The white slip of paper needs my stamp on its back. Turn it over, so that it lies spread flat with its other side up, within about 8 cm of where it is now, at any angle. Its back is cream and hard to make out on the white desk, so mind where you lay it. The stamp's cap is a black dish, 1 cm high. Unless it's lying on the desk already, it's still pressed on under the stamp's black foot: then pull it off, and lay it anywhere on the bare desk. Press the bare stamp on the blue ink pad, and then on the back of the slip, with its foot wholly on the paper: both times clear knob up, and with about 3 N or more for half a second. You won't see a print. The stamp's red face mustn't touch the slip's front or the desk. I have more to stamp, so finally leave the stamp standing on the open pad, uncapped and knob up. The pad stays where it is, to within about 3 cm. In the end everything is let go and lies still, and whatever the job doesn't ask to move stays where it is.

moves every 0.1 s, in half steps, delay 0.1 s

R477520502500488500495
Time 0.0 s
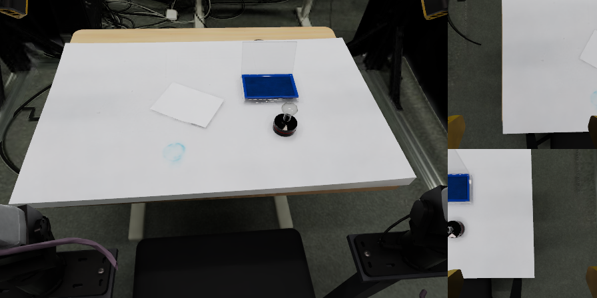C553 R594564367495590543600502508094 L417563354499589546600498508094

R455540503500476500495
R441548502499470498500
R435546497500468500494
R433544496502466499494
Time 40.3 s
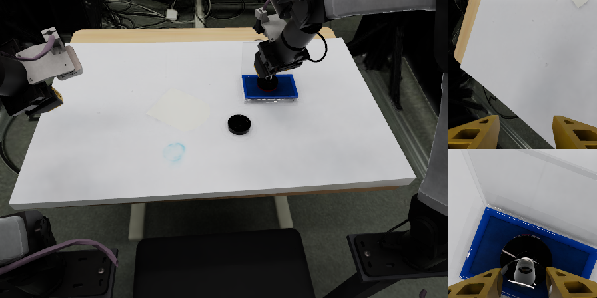C553 R531623401480591538590501544032 L425601360514574565545554429039

R511526490494502496490
R511528490494502496490
R511502490494502496490
R511476490494502496490
R509436490496502495490
R504396499
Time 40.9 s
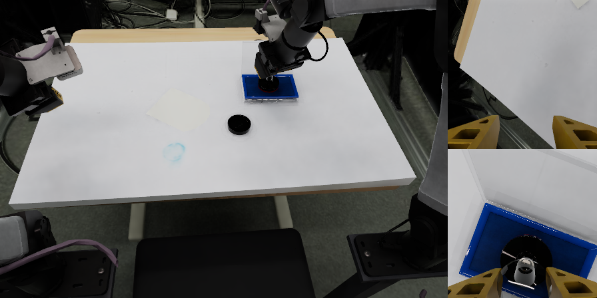C553 R532622399483592534590501544032 L425601360514574565546554429039

R470382506510502503490
R439380507515502507490
R417412493515502507490
R414442485511504507490
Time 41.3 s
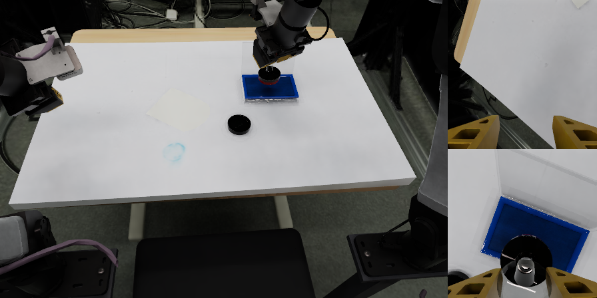C553 R528611396485594532589499545032 L425601360514574565546554429039

R419468482508506506490
R422482483505508502490
R422486483503508503490
R421482485505508502490
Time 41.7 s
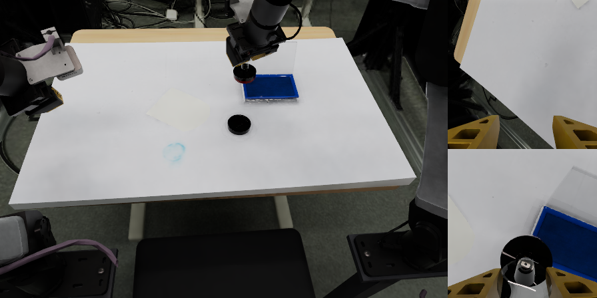C553 R513608392483593533589499546032 L425601360514574565546554429039

R421478485506508504490
R421478485506508504490
R420480483506508504490
R420482483506508504490
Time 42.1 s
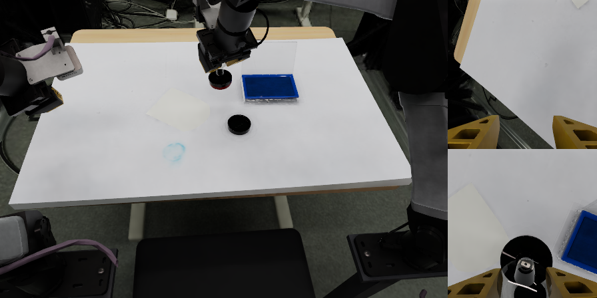C553 R499609387484593533589499546032 L425601360514574565546554429039

R418482484506508504490
R423482485506508504490
R435494489506508504490
R449502494506506504490
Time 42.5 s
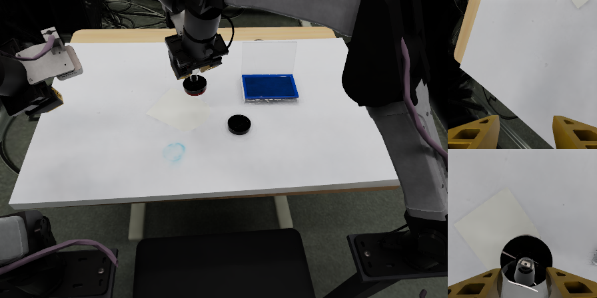C553 R486610382484593534589499546032 L425601360514574565546554429039

R463506498505506502490
R480508503505506502490
R489508506505506502490
R494506508505504502490
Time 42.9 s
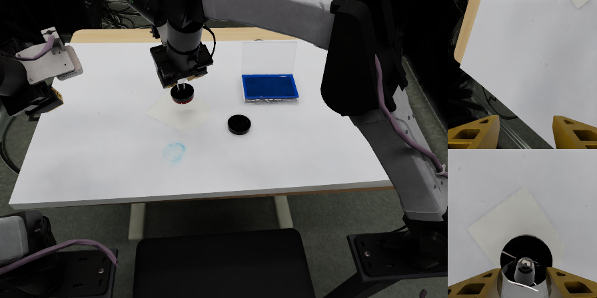C553 R480613381484593534589499545032 L425601360514574565546554429039

R503514503
R504516501
R504514501
R503512501
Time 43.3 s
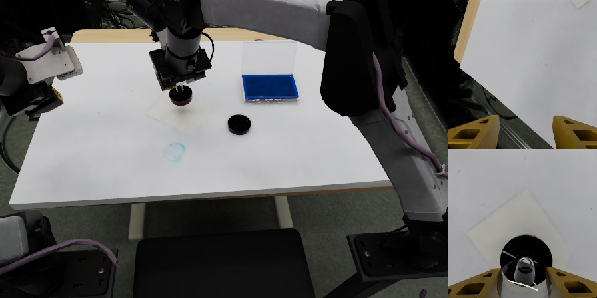C553 R479616381483592535590499544032 L425601360514574565546554429039

R503508503
R503502501
R503494501
R503494503
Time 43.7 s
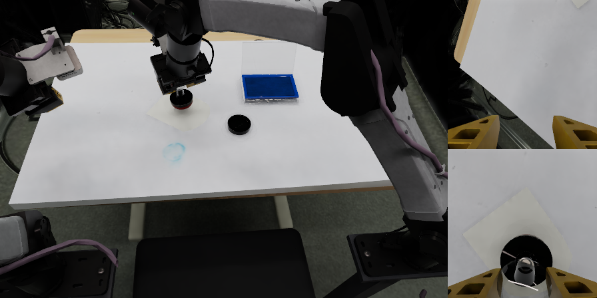C553 R479619381484592535590499544032 L425601360514574565546554429039

R503494503
R501492502
R501490502
R501490502
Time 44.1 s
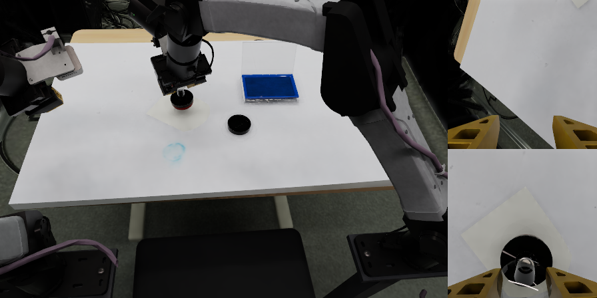C553 R480619381484592535590499544032 L425601360514574565546554429039

R500490500
R498490501
R498490501
R498490501
R498490501
R498490501
R498492501
R498492501
R498492501
R500492500
R498492501
R500492500
R500492500
R500492500
R500492500
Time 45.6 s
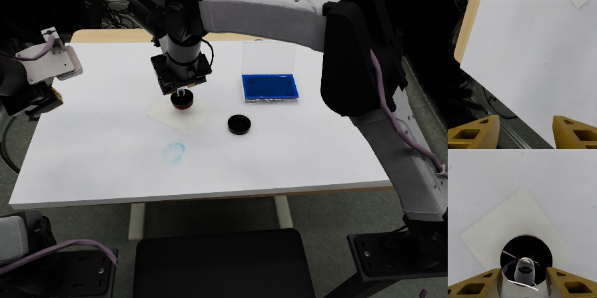C553 R480619381485592536590498543032 L425601360514574565545554429039

R500496500
hold
hold
hold
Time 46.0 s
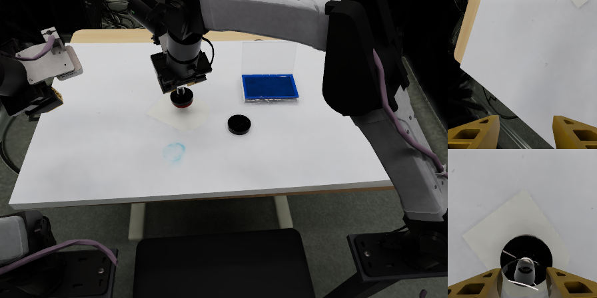C553 R480618381484592536590499543032 L425601360514574565545554429039

hold
R499522498
R497536497
R502538493
R504538492
R502536495
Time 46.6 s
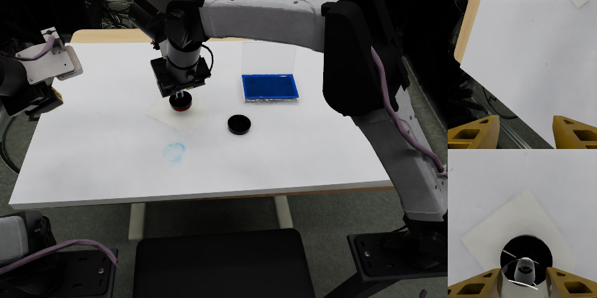C553 R479621381483591537590499543032 L425601360514574565545554429039

R503530497
R503530497
R504532499
R505532496
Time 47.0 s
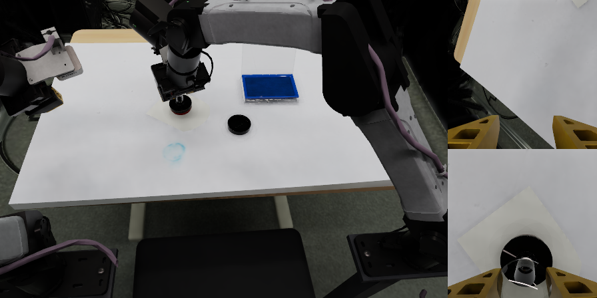C553 R479624381482591537590500543032 L425601360514574565545554429039

R505534496
R505536496
R505536496
R507534495
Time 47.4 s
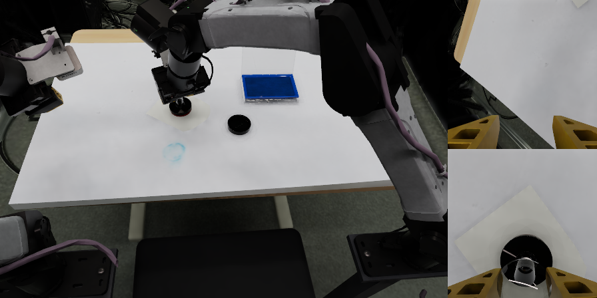C553 R478626381482591537590500543032 L425601360514574565545554429039

R507532495496500495490
R507532495496502495490
R507532495496500495490
R507532495496500495490
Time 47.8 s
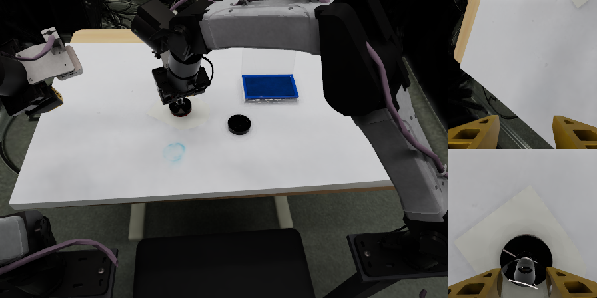C553 R478626381482591538590500543032 L425601360514574565545554429039

R507532495496500495490
R507530495495500493490
R507530495495500493490
R507530495496500495490
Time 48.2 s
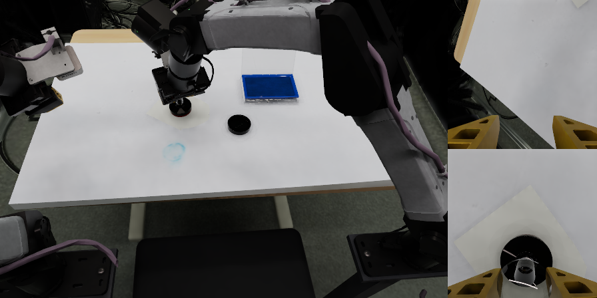C553 R478626381481591538590500543032 L425601360514574565545554429039

R507528495496500495490
R507528495496500495490
R507528495495500493490
R507528495495500493490
R505528496496500495490
R505528496496500495490
R507528495495500493490
R500504500495500493490
R495478504496500495490
R488436508
R481400513
R495386521505500507490
